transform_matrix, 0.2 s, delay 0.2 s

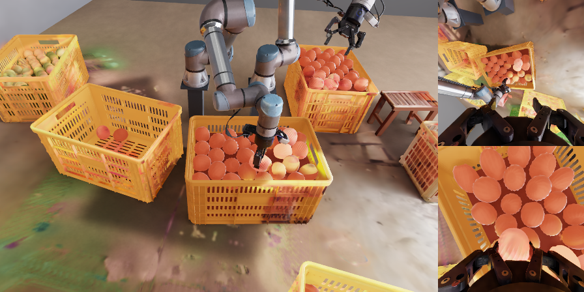R 644 155 328, -1 0 -100, -93 36 1, 69. L 369 419 713, 51 -39 -77, 20 92 -34, 87. Camera 1460 4 1199, -72 -2 -70, -6 100 3
right matrix: -0.359 -0.933 -0.007 0.644 -0.933 0.359 -0.003 0.155 0.006 0.005 -1.000 0.328; gripper: 0.069
left matrix: -0.839 0.196 0.507 0.369 -0.022 0.920 -0.391 0.419 -0.543 -0.340 -0.768 0.713; gripper: 0.087

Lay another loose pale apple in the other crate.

right matrix: -0.360 -0.933 -0.002 0.632 -0.933 0.360 -0.003 0.101 0.004 0.001 -1.000 0.416; gripper: 0.029
left matrix: -0.839 0.196 0.508 0.368 -0.022 0.920 -0.391 0.419 -0.544 -0.339 -0.768 0.713
